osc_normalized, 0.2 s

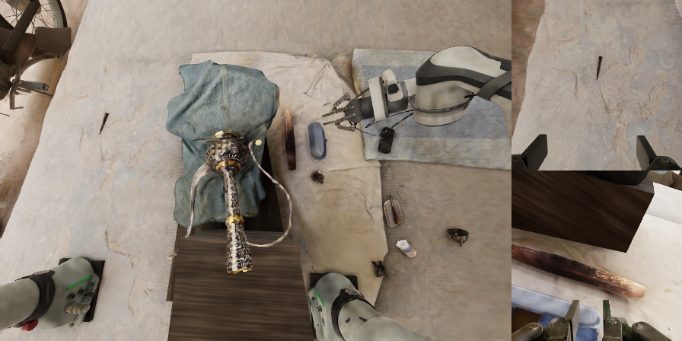R 625 -435 102, -8 85 -52, 93 25 27, 26. L 353 525 390, 47 0 -88, 1 -100 1, 88. Camera 298 -197 685, 20 3 -98, 5 -100 -2

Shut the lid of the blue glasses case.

[-0.022, 0.031, -0.002, -0.039, 0.002, 0.004, 0.40, 0.000, 0.000, 0.000, 0.000, 0.000, 0.000, -1.00]
